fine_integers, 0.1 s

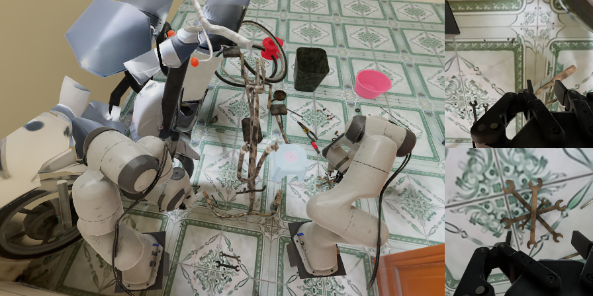R 387 -715 113, 0 0 -100, 90 -43 0, 87. L 234 201 260, -2 2 -100, 97 -25 -2, 39. Camera -167 18 1434, 53 -2 -85, -7 -100 -2
38671,-71484,11331,26559,16724,-5,8697,23378,20075,25975,-24628,-19072,4,3870

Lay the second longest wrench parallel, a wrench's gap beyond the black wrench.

38672,-71484,11331,26571,16705,-33,8760,23528,20977,27896,-25010,-18993,101,3827
